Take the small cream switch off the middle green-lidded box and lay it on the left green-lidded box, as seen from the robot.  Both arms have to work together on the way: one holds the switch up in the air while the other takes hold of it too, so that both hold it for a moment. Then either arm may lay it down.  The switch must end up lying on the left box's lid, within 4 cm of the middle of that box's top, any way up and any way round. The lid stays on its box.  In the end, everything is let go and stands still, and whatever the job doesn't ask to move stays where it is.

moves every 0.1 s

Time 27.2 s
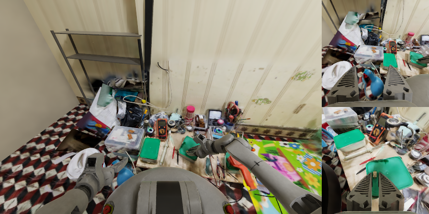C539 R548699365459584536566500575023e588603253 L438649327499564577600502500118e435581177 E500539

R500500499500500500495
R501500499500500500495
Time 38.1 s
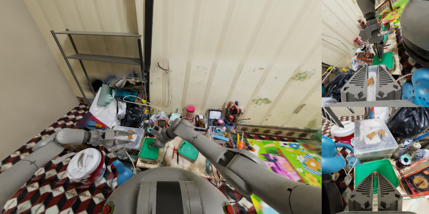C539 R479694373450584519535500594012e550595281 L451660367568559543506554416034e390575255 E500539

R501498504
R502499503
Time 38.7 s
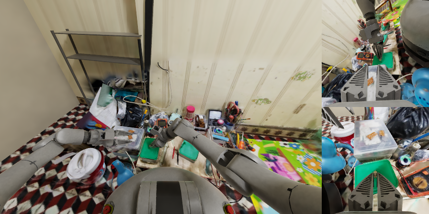C539 R479693373449584519535500594012e550595281 L451660367568559543506554416034e390575255 E500539

R502499502
R501500502
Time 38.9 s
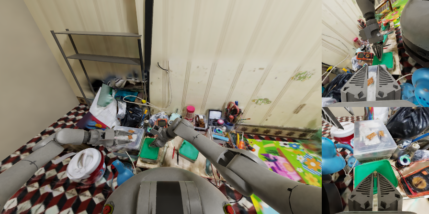C539 R479693373449584519535500594012e550595281 L451660367568559543506554416034e390575255 E500539

hold
R501502501
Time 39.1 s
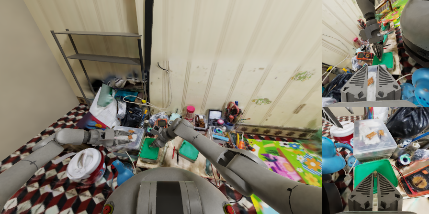C539 R480694373450584519536500593012e550595281 L451660367568559543506554416034e390575255 E500539

R500502501
R499502501
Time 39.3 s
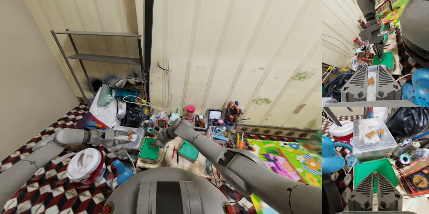C539 R480694373450584519536500593012e550595281 L451660367568559543506554416034e390575255 E500539

R499503502
R499502502
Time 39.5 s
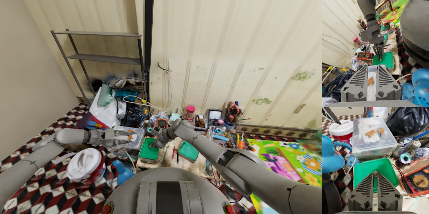C539 R480695373450584519536500593012e550595281 L451660367568559543506554416034e390575255 E500539

R498501502
R498501501
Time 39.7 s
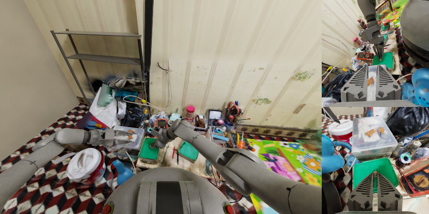C539 R480696373450585519536500593012e550595281 L451660367568559543506554416034e390575255 E500539

R498502501
R498502501
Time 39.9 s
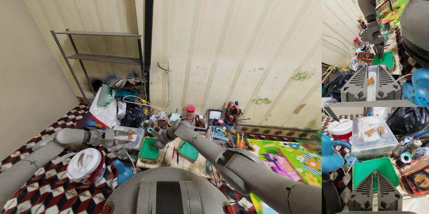C539 R480697373450585519536500593012e549595281 L451660367568559543506554416034e390575255 E500539

R498502501
R498502502
